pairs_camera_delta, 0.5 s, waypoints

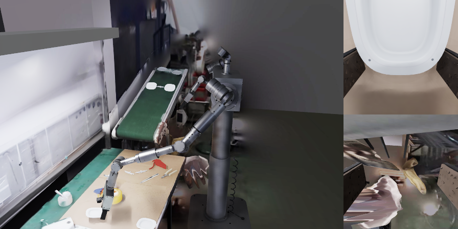R 91 -80 2345, -54 75 38, 16 -35 92, 78. L -388 552 1465, -30 92 27, -22 -34 92, 77. Camera 1053, 0 -94 -34

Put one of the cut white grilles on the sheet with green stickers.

R: position x=+0 y=-1 z=+2 rotation rx=+0.0 ry=+0.1 rz=+0.0 | L: position x=+0 y=+5 z=+3 rotation rx=-0.2 ry=+0.4 rz=+0.0 grip=-4
